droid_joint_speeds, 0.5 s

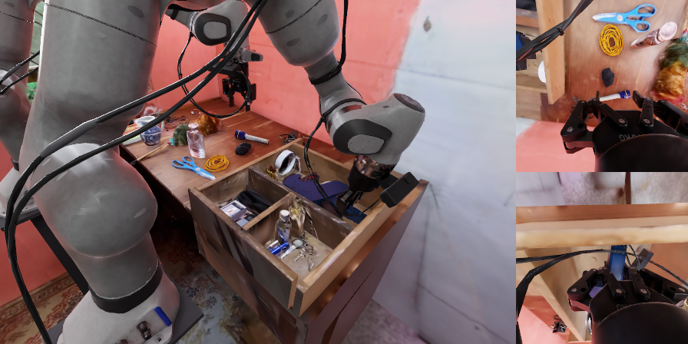R joints 0 26 -23 -122 32 139 -128, 516 -496 40, 2 20 -98, -99 14 1, 34. L joints -12 27 -17 -95 9 120 -34, 605 7 193, 1 0 -100, -7 100 0, 76. Camera -49 -660 538, 62 54 -57, 66 -75 1

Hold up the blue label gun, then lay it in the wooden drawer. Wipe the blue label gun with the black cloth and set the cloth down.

[-0.02, 0.04, 0.02, 0.00, 0.03, 0.03, -0.02, 1.00, 0.01, -0.10, 0.00, -0.03, -0.02, -0.07, 0.02, 0.00]
